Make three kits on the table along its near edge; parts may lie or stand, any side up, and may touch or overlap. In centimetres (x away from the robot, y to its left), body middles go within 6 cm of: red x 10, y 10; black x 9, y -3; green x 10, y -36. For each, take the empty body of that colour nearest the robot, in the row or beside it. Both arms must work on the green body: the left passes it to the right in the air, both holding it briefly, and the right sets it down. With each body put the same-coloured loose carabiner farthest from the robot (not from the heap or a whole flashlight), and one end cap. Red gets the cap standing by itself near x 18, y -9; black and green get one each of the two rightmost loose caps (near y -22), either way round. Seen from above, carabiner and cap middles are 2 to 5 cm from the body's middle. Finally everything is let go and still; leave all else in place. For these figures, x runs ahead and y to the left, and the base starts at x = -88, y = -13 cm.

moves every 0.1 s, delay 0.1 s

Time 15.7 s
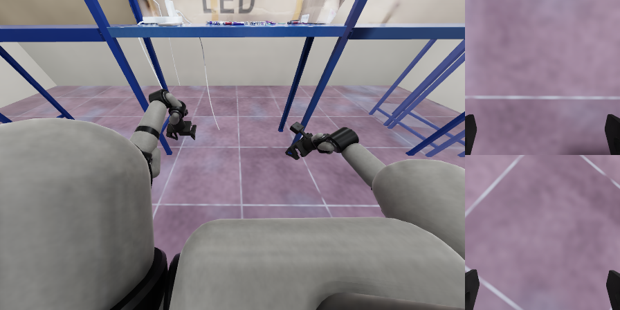C547 R581613371476579557579482558089e614575264 L444609385501597523600499499089e444558301

R499455496499493499500e513448501 L502454503500502500500
R498464498500495500500e509454500 L500465501501500500500
R500478501 L501480498501498501500
R498466497500495499500 L499471498499500500500
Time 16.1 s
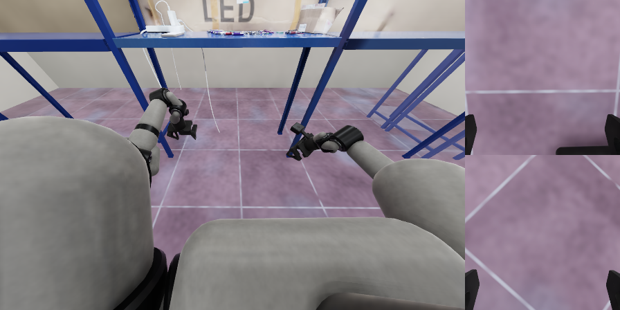C547 R576613369472580554574482565089e614571264 L439608384500597525600499501089e441557299

R499474494498496499500 L506477495498500500500
R498455496499494499500 L502454503500502500500
R499464499500495500500 L500464501500501501500
R500477501 L501479499501499502500
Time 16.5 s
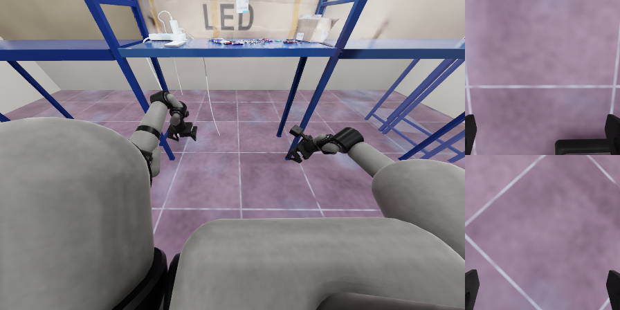C547 R575614364469581550570484569089e614570259 L441609381502597522600498498089e440559297

R498465498500495499500 L499469499500500500500
R499473494498496500500 L505477495498499500500
R497456495499494499500 L500455502500501500500
R498465497500495499500 L499465501
